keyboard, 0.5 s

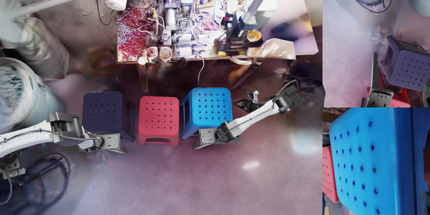R 519 1294 359, -68 65 32, 67 74 -7, 98. L -551 852 18, -13 99 -4, -31 0 95, 98. Camera 1087, 1 97 26, 100 -1 0

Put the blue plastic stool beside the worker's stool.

L> w1
